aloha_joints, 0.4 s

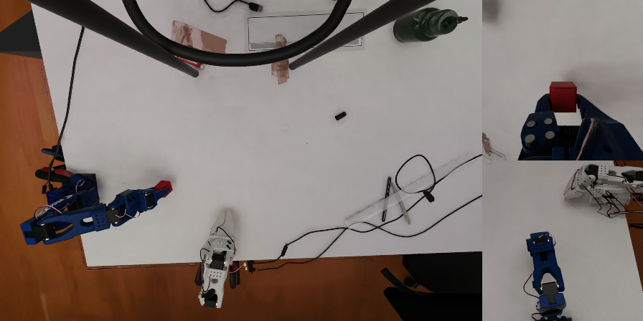R joints -6 -9 31 45 1, 231 24 63, 37 4 -93, -93 -7 -37, 30. Camera 448 292 767, 0 -25 -97, 100 0 0
[-0.106, -0.153, 0.549, 0.793, 0.017, 0.26]

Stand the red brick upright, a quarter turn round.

[-0.014, 0.031, 0.371, 0.977, 0.296, 0.00]
